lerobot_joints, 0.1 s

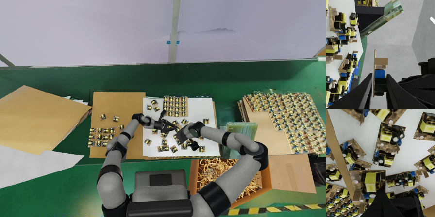R joints -80 51 -102 -107 -87 -34 -15, 348 -140 104, 21 16 -96, -58 81 0, 0. L joints -32 7 -43 -49 66 63 -62, 400 -108 83, -20 -98 0, 2 0 100, 16. Camera 63 -5 1163, 40 -3 -91, -4 -100 1
{"right_j1.pos": -80.3, "right_j2.pos": 51.3, "right_j3.pos": -101.7, "right_j4.pos": -106.9, "right_j5.pos": -86.6, "right_j6.pos": -34.3, "right_j7.pos": -15.3, "right_grip.pos": 0, "left_j1.pos": -32.0, "left_j2.pos": 6.6, "left_j3.pos": -42.7, "left_j4.pos": -49.3, "left_j5.pos": 66.0, "left_j6.pos": 62.6, "left_j7.pos": -61.9, "left_grip.pos": 17}

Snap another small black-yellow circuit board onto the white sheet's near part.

{"right_j1.pos": -81.9, "right_j2.pos": 54.2, "right_j3.pos": -103.3, "right_j4.pos": -108.9, "right_j5.pos": -86.6, "right_j6.pos": -34.5, "right_j7.pos": -15.5, "right_grip.pos": 0, "left_j1.pos": -32.1, "left_j2.pos": 6.8, "left_j3.pos": -42.7, "left_j4.pos": -49.3, "left_j5.pos": 65.9, "left_j6.pos": 62.3, "left_j7.pos": -62.5, "left_grip.pos": 0}
